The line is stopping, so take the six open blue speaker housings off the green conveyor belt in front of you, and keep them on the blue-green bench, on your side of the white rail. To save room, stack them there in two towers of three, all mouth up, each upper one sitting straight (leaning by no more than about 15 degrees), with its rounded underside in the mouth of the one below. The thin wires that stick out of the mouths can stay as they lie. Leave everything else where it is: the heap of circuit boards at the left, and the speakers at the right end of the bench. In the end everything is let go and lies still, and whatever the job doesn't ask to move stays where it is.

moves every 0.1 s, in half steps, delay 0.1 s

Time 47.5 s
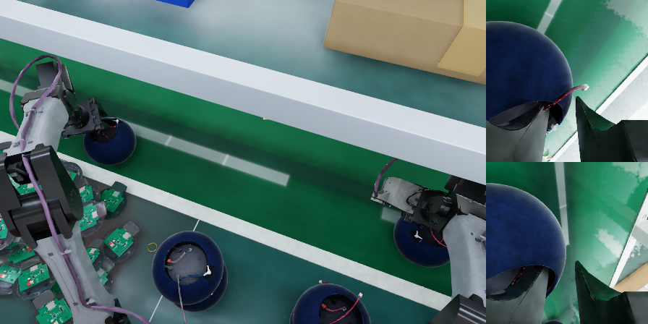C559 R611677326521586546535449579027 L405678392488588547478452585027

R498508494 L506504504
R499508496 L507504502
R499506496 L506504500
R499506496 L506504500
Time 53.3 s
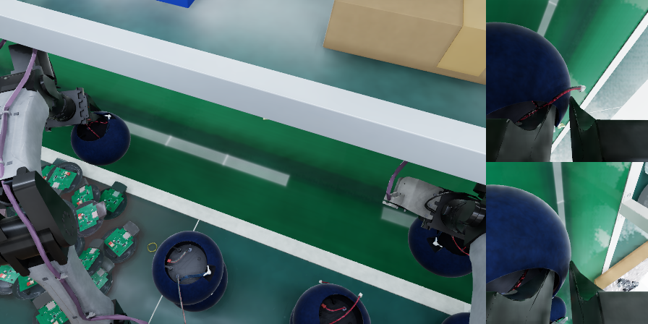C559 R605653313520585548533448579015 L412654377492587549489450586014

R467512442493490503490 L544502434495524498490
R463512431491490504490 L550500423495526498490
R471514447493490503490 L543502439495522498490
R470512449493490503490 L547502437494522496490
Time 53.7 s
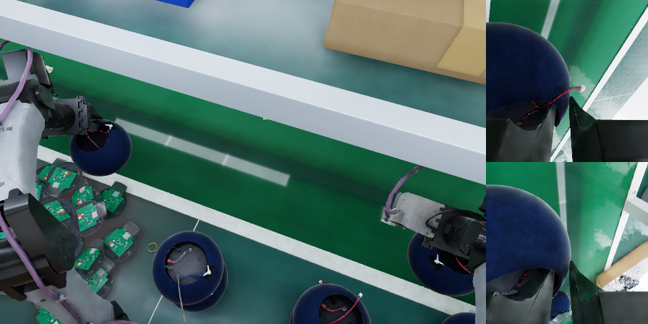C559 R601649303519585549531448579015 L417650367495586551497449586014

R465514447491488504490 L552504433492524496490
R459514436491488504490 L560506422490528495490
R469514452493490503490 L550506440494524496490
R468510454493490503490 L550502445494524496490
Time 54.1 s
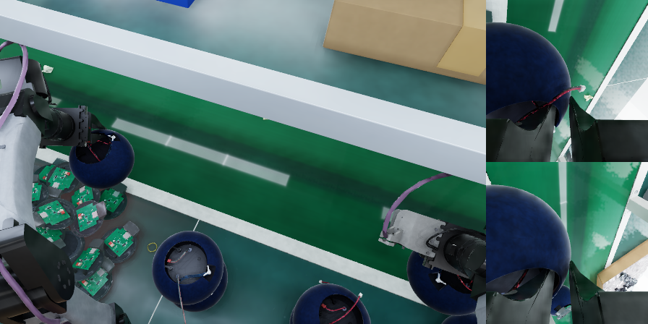C559 R596646295518585549529448580015 L423645357499586551506449586014

R463512452491490505490 L553506437492524495490
R455512444489488506490 L561504428490526495490
R467512459493490505490 L550506445492522496490
R466508466493490503490 L551500449494524496490
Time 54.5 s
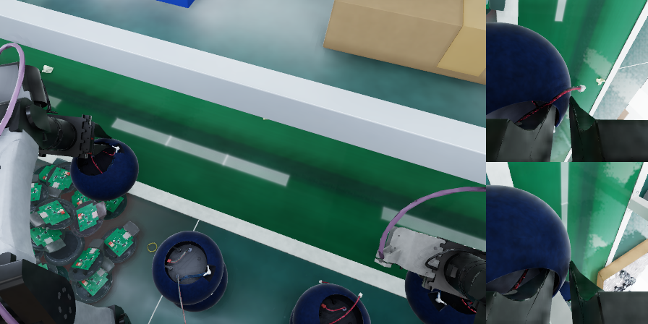C559 R591641287516585550527448581015 L429640347503586551514449585014

R461510464489488504490 L554502444492524495490
R452504458489488506490 L563502434490528495490
R462504474493488503490 L550504451492522495490
R462494484494488502490 L551500453492522495490
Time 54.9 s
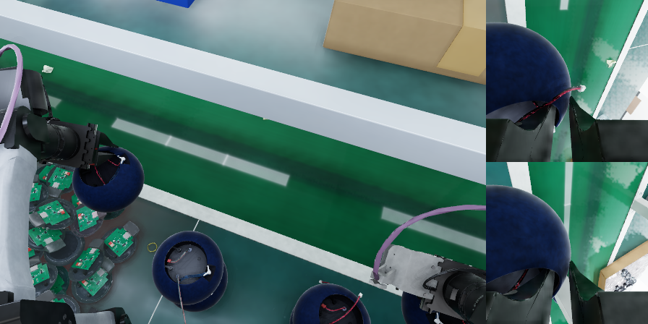C559 R585638279514586548526449582015 L436635338508586551522449583014

R455488489493488503490 L554500452490524495490
R447474490494488502490 L563490446490526497490
R463472497500492500490 L550486462497522497490
R461472500498494501490 L549478466499520496490
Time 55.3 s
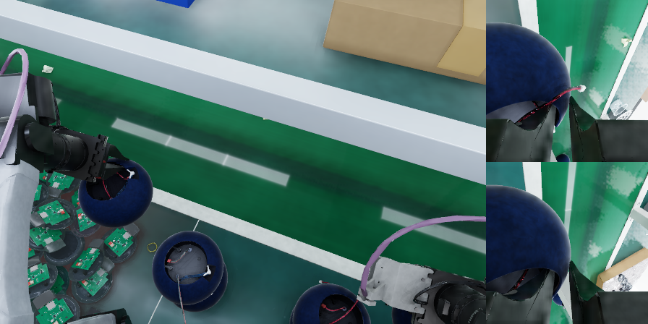C559 R577632276510587549521450584015 L444633329513587547530452582014

R456476504494496502490 L552474463497520497490
R448474505494494502490 L562470455495524498490
R466482506 L546478470497518497490
R463488505494500500490 L547480472497516499490
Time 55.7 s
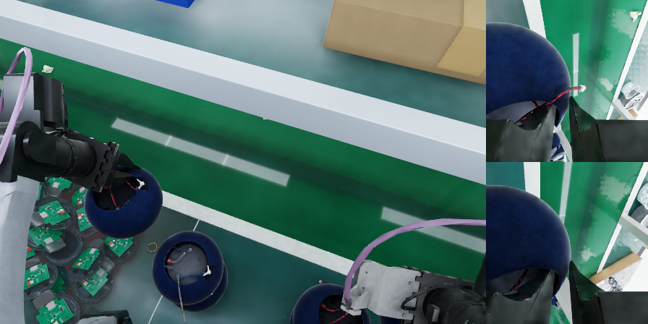C559 R568626275507586550517450585015 L452626322518587546539451578014

R453490507491500499490 L555484464495518498490
R443488509491500499490 L563482457493520498490
R461494510494504500490 L544486470494512500490
R464504512491506499490 L545492472494510500490
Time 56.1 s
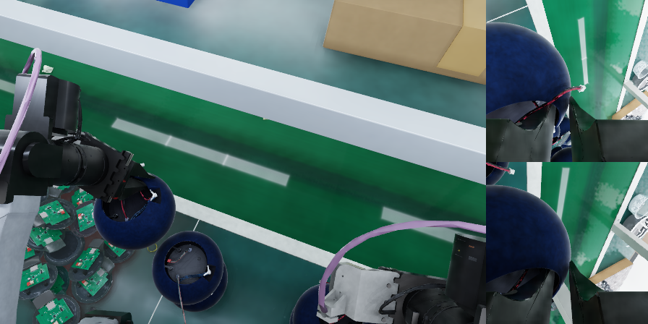C559 R559620274504586551514449585015 L461621314525586544548450572014

R454510513489504498490 L552498468492510501490
R439510514489502498490 L563498457492514501490
R459510516491504499490 L547500472494508500490
R463520516490508497490 L544508475493506503490
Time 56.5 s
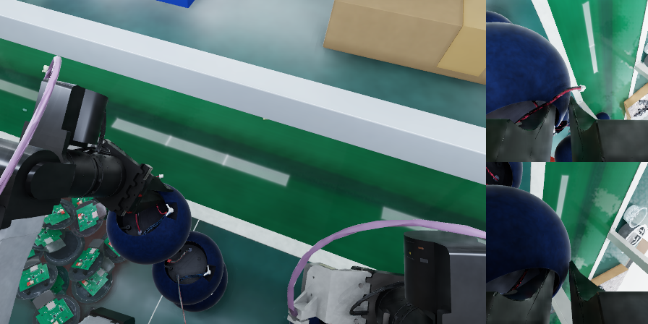C559 R549619275501586550511450586015 L470618306530586542556449566014

R463528516490506495490 L544516475491506505490
R457532516488504496490 L548520473491506505490
R465534515488506496490 L541520478491502504490
R474534516489506493490 L531522486491498505490
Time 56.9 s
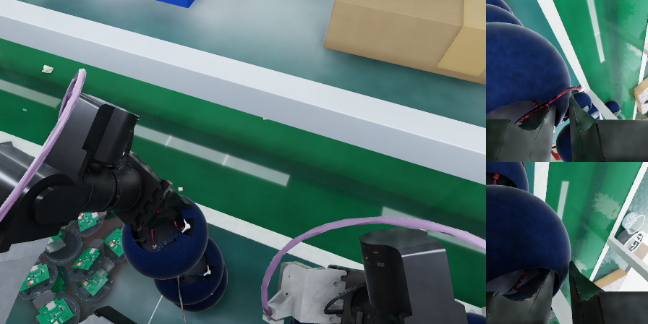C559 R542619275500587550511450586015 L478618300533586539561449561014

R484538515489506493490 L520534497489496506490
R493542515488504492490 L512542504488496509490
R497548514486504492490 L509548507489496511490
R496548512486502492490 L512548508489498511490
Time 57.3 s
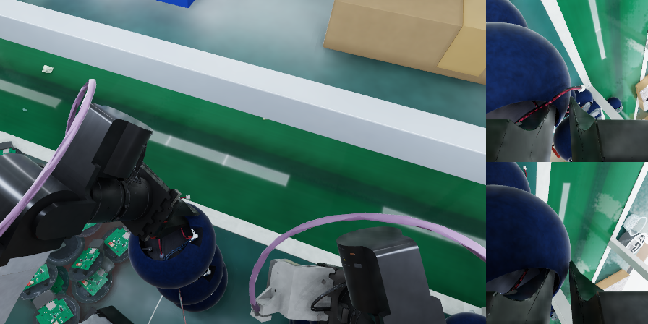C559 R540621276501587550513451586015 L480619298533586539561450561014

R495546510488502492490 L511548507488498509490
R495544510488500492490 L508548505488498509490
R496544508489500493490 L508548505488498509490
R498538507491500493490 L508542505490498508490
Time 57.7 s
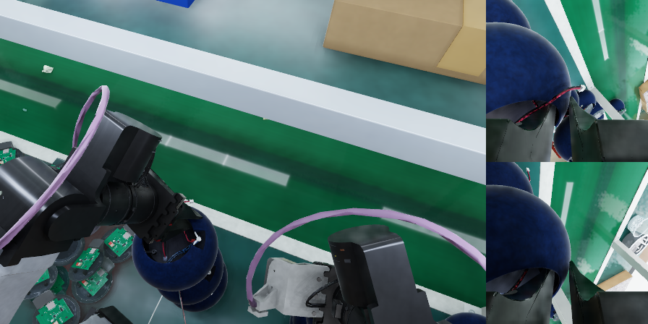C559 R540624276501588548513452587015 L481622297532587537562451562014

R498532505491500493490 L507536508490498508490
R498530505491500493490 L505532509490498508490
R498530507491500493490 L505530509490498508490
R498530507491500493490 L505530509490498508490
R498528507491500493490 L505530509490498508490
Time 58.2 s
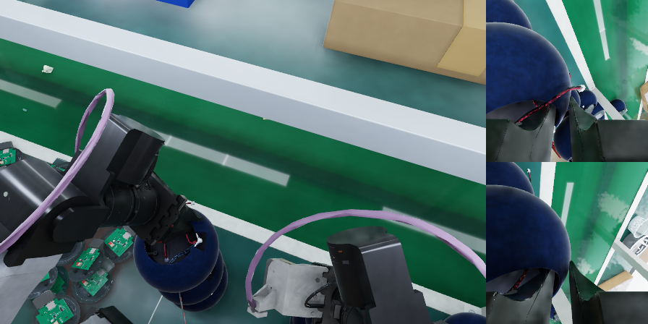C559 R540625276501588548513452587015 L481623297532587537562451562014

R500524506491500493490 L505528509492498507490
R500516506494500496490 L505522507494500507490
R500512506494500496490 L503512503
R500510504 L503504501
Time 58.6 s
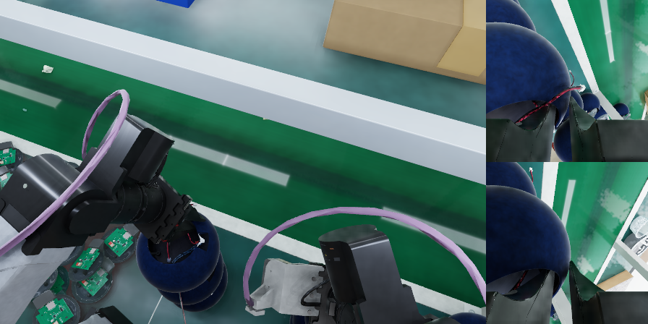C559 R540627277503589546512454588015 L481626298528590534563456564014

R499510503
R499506498
R499506498
R499506498
R499506498
R499506498
R499504498
R499504498
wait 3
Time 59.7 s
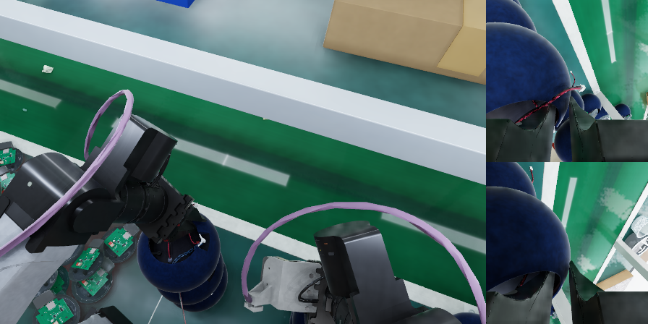C559 R540628277504589545512455588015 L481626298528590534563456564014

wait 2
R500498500500500500514 L501498502500500500514
R501496502 L501496504500500500505
R500494504501500502519 L503494503500500500520
R498488507503500503509 L502492506500500500513
R496474501503500503510 L498478501502500499515
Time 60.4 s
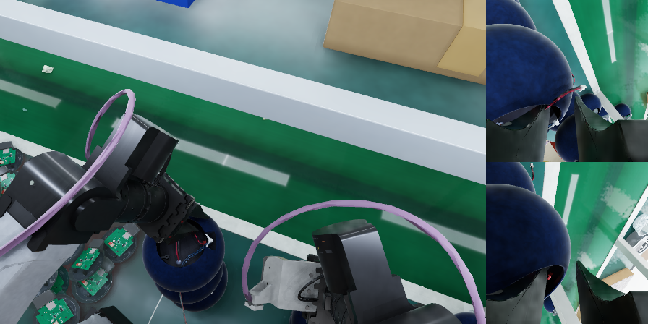C559 R540628277506590544511456589034 L482626299528590534563456564034

R495460493504498505506 L492468495500500500506
R493430488515500505506 L484444485505500496506
R490408480526498507500 L480428480512500491500
R491394476539500507500 L478416476520500484500
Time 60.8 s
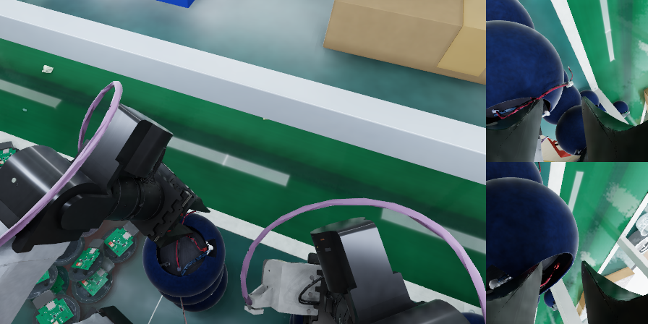C559 R539623274506590542509457590041 L481618297530588536562453563042

R498390471549504505500 L474416471523500481500
R504414477540506504500 L477442474516500485500
R514440486529508504500 L482468481508500493500
R513464495518508504500 L490490491
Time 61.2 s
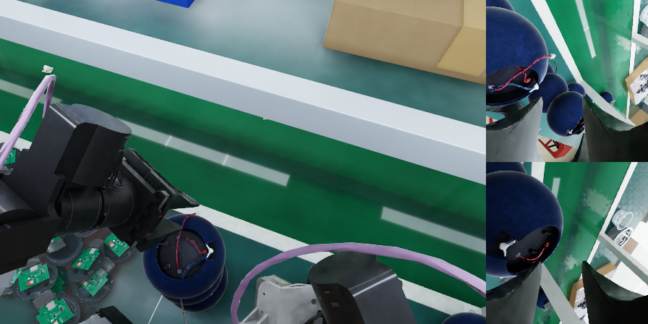C559 R538613271505583556508444583041 L478608294537581546558441557042

R508472499514506503500 L494500496
R506472498513504506500 L494498496
R504474499513504506500 L494500496
R504476499511502507500 L495498498
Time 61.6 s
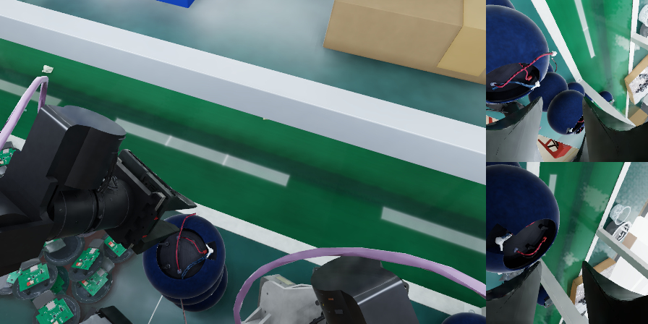C559 R538612271506582557509442581041 L478608294537581545558442558042

R504482499508502504500
R502488499505502502500
R501496502
hold
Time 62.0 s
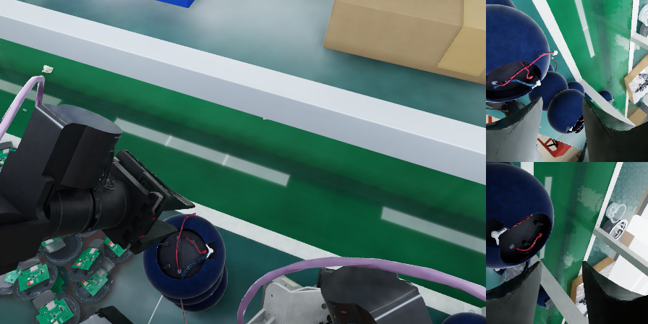C559 R539609271505580560511440579041 L478608293537581545558442558042

hold
hold
hold
L499514492507496502500
L499524485512494504500
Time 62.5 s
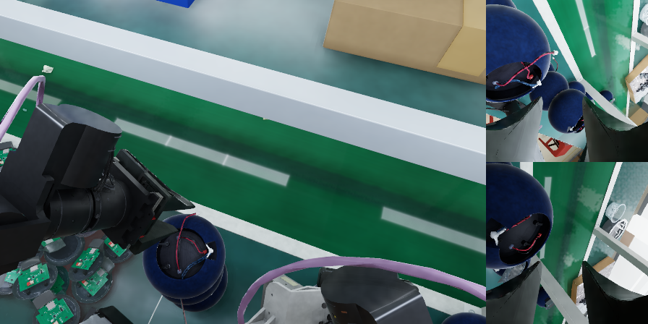C559 R539609271505580560511440579041 L478608293538581545558442557042

L496530482515490505500
L489522493510486505500
L489522504511482507500
L494522507509484507500
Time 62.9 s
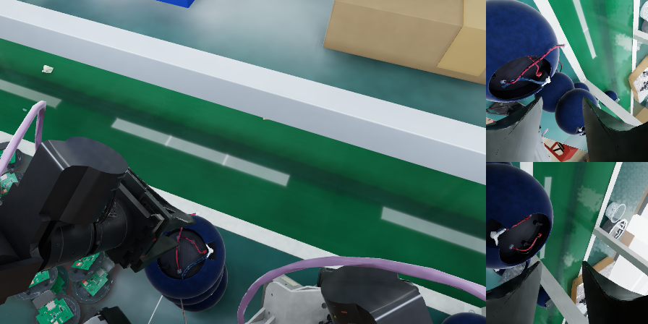C559 R539609271505580560511440579041 L478611289536579549560440553042

L495524504509486507500
L493520505510484505500
L491520504512484504500
L491518505512484504500
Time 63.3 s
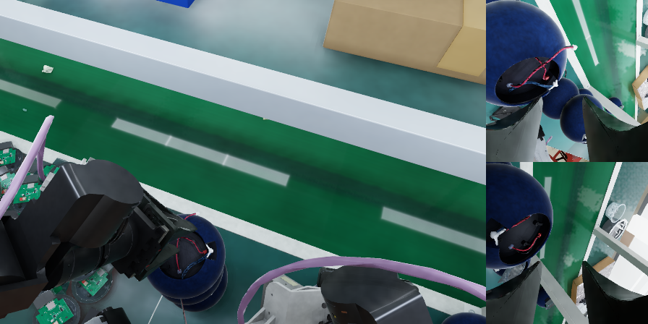C559 R539609271505580560511440579041 L478615287533579552561440552042

L493514509510486503500
L494508513509486501500
L496506512507490502500
L497506510504492500500
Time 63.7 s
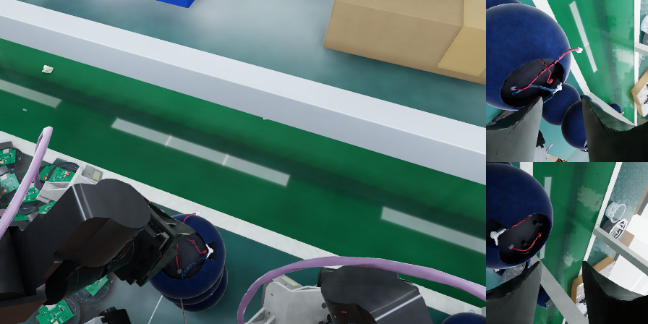C559 R539609271505580560511440579041 L477615287530577556560439552042

L498506507504494500500
L498506507504494500500
L498504505
L500502504
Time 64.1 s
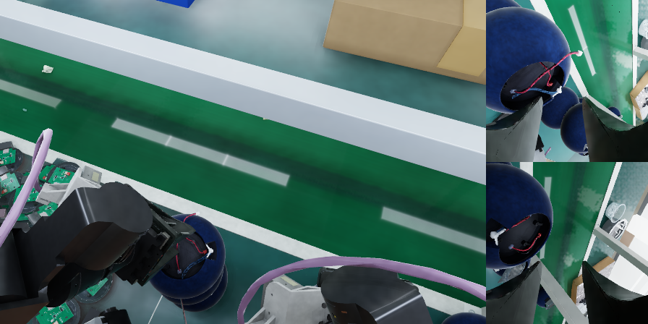C559 R539609271505580560511440579041 L477616288528577557559439553042

hold
hold
hold
hold
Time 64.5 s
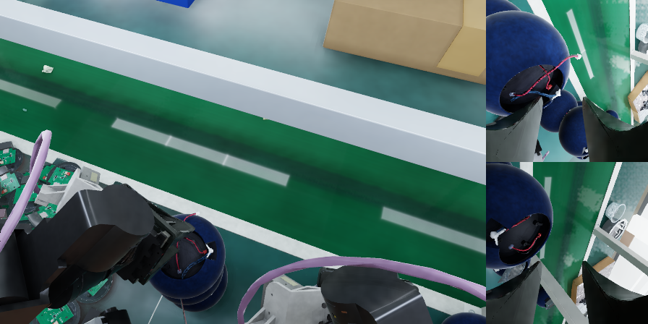C559 R539609271505580560511440579041 L477616288528576559558438553042

L511518507
L520532514
L517534511496502501500
L514532508
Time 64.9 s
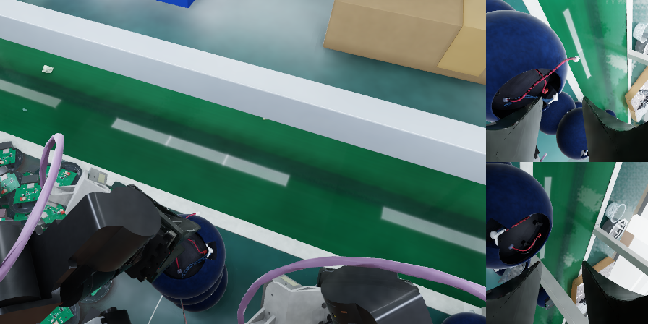C559 R539609271505580560511440579041 L480619290529575559557437552042

L514528508
L513528506494504502500
L510524505494504502500
L510520503494504502500
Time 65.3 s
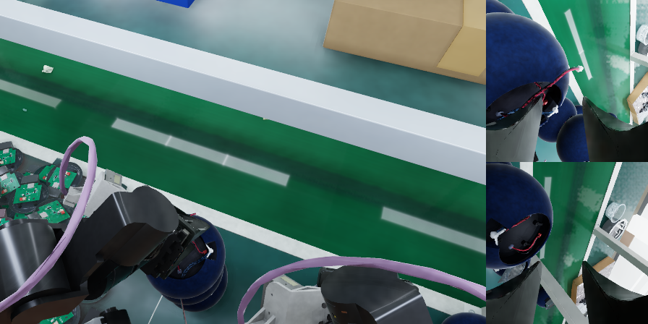C559 R539609271505580560511440579041 L482624292528576559557438553042

L506514500496504501500
L505512502496504501485
L507512506496504501485
L507514508496504501490
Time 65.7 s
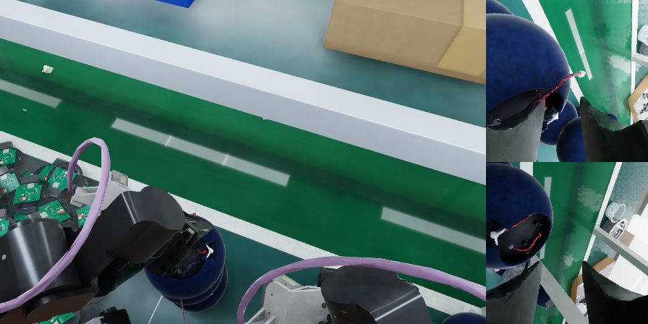C559 R539609271505580560511440579041 L483625293528576559557437554028

L507514506497504503500
L503512501497504503500
L502508499497504503500
L502506499496504501500
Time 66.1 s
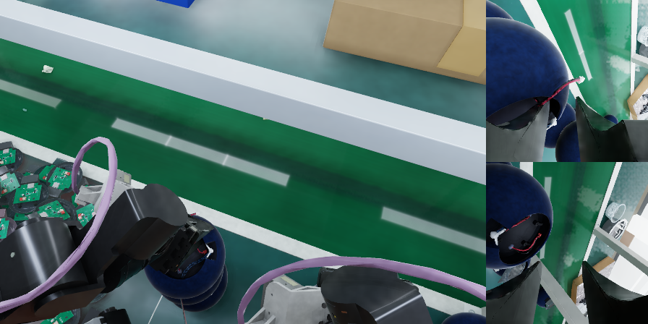C559 R539609271505580560511440579041 L484626294528576559557438553027

L502506499496504501500
L502506499496504501500
L502506499
hold
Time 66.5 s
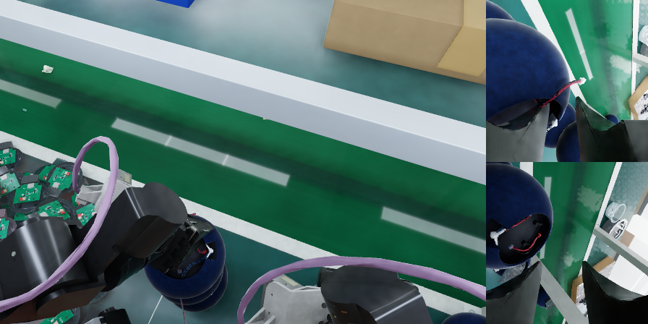C559 R539609271505580560511440579041 L484627294529576558558438553027

hold
hold
hold
hold
